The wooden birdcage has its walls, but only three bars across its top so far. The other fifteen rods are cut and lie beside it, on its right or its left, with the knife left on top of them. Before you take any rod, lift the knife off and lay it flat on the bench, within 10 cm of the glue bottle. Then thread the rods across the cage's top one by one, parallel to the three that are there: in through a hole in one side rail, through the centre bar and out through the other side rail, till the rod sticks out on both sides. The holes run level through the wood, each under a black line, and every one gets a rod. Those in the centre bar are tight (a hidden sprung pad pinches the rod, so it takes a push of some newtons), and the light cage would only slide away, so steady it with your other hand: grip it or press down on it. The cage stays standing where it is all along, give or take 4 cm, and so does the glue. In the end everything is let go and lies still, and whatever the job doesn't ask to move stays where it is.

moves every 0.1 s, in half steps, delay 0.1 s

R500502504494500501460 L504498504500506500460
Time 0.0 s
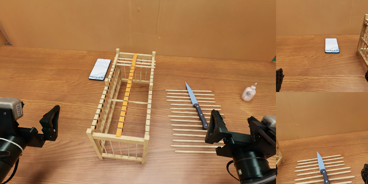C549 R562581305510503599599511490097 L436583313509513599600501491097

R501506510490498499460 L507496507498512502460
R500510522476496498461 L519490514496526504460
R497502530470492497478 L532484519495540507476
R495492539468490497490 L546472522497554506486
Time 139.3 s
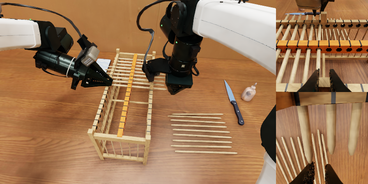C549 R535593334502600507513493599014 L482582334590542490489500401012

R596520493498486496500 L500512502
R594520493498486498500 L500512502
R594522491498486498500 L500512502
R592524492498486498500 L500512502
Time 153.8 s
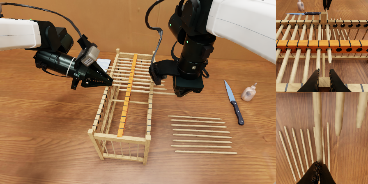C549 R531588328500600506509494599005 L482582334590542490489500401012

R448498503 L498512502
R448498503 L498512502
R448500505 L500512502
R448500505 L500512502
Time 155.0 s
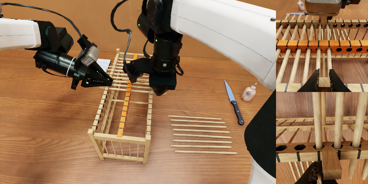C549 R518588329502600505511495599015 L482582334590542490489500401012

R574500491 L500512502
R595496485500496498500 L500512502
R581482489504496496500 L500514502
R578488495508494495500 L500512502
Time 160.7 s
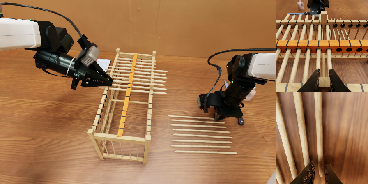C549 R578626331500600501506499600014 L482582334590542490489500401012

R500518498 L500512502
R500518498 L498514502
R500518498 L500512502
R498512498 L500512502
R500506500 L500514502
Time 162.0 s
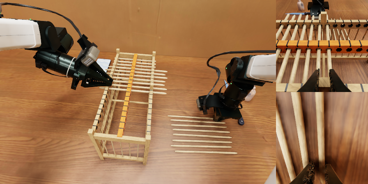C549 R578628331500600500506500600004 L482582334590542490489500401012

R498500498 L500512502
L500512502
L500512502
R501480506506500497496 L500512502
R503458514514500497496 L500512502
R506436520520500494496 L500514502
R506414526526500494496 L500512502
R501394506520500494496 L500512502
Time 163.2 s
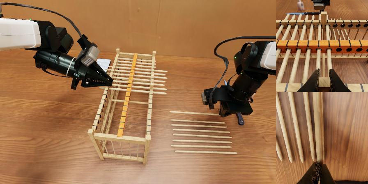C549 R576609324499600497506503600005 L482582334590542490489500401012

R487354467506508497496 L500512502
R474382480510506497496 L500512502
R461408491514506497496 L500512502
R452438502516504497496 L500512502
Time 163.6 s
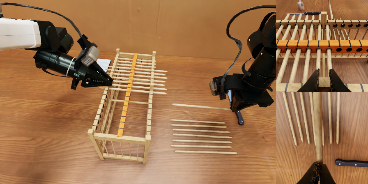C549 R572592319499600495508505600005 L482582334590542490489500401012

R452454506518504496496 L500514502
R459462508518506498496 L500512502
R472468505514506499496 L500514502
R476476502512506499496 L498512502
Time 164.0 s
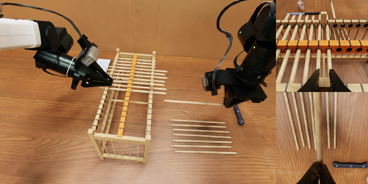C549 R567589320500600499509501600005 L482582334590542490489500401012

R476478502512506499496 L498512502
R474478500512504499496 L500512502
R480480496510504499496 L500512502
R480480498510504499496 L500514502
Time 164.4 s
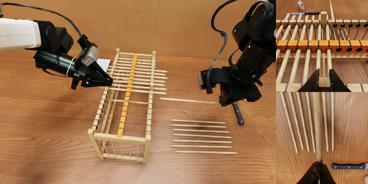C549 R564589320500600500510500600005 L482582334590542490489500401012

R480482498508506499496 L500512502
R476480498510506499496 L500512502
R482480498508504499496 L500512502
R488480497508504499496 L500512502
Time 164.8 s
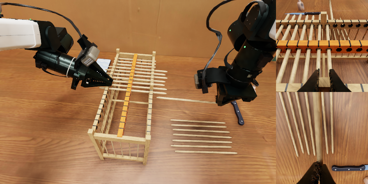C549 R562589321500600501511499599004 L482582334590542490489500401012

R494480497508502499496 L500512502
R494480497508502499496 L500512502
R494480497508502499496 L498512502
R494480497508502499496 L500512502
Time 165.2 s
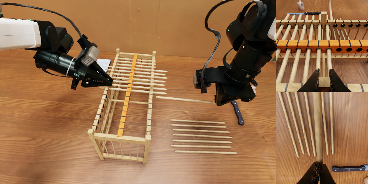C549 R561589321500600501512499599005 L482582334590542490489500401012

R496484496508502499496 L500514502
R498490496 L498514502
L500512502
L500512502
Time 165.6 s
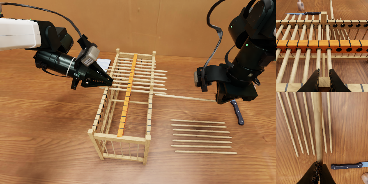C549 R561586320500600505513495599005 L482582334590542490489500401012

L500512502
L500512502
L500512502
R498500500500498498496 L500512502
R498500500500498496496 L500512502
R490500501500496496496 L500512502
R482500502500494498496 L500512502
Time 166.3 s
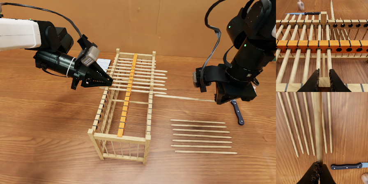C549 R560587320501600505511495599005 L482582334590542490489500401012

R478500502 L500512502
R476500500500500500496 L500512502
R472502503 L500512502
R464504503 L500512502
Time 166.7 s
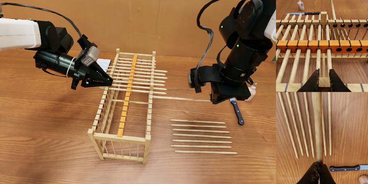C549 R556586321502600505509495599005 L482582334590542490489500401012

R456506504 L500512502
R454508506 L500514502
R452508506 L500512502
R454508506 L500512502
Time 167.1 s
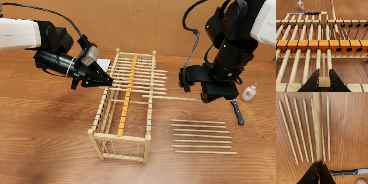C549 R549586321503600507510493599005 L482582334590542490489500401012

R467508507 L500512502
R468508507494500503496 L500512502
R471508509 L500512502
R471506511 L500512502
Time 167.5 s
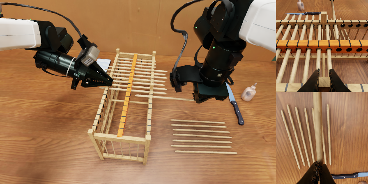C549 R544587321503600507511493599005 L482582334590542490489500401012

R477506510 L498512502
R479504512 L500512502
R477504510 L500512502
R475504510 L500512502
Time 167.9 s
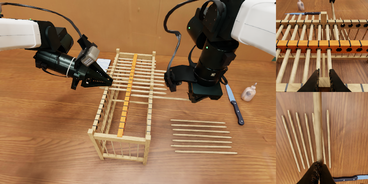C549 R542587322503600507510493599005 L482582334590542490489500401012

R477504510 L500512502
R483506510 L498512502
R489506509 L500512502
R489506509 L500512502
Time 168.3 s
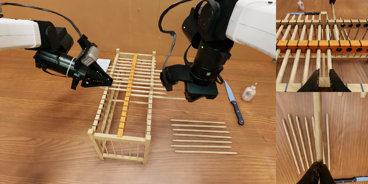C549 R540587322503600507510493599005 L482582334590542490489500401012

R489506509 L500512502
R489506509 L500512502
R489506507 L500512502
R490506505 L498512502
R492506503 L500514502
R494504501 L500512502
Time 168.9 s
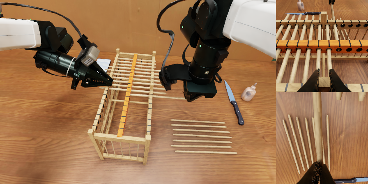C549 R539587323503600505510495599004 L482582334590542490489500401012

R496504500 L500512502
R496504500 L500512502
R496502500 L500512502
L500512502
L500512502
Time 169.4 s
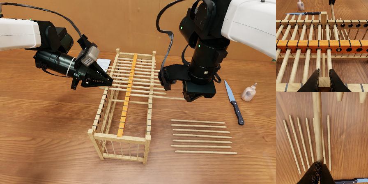C549 R539587322502600504510495599004 L482582334590542490489500401012

L498512502
L500512502
L500512502
R494500501 L500512502
R484500501500500502496 L500512502
R470502503500498504496 L500512502
R458502504 L500512502
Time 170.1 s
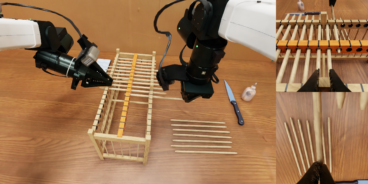C549 R537588323502600504510496599005 L482582334590542490489500401012

R452502502 L500512502
R448502503 L500512502
R448500503 L500512502
R448500503 L500512502
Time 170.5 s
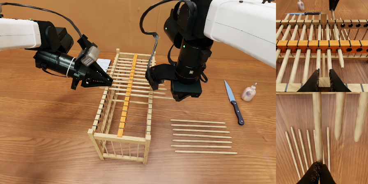C549 R529588324502600505509495599005 L482582334590542490489500401012

R446500505 L500512502
R446500505 L500512502
R444502505 L500512502
R444502505 L500512502
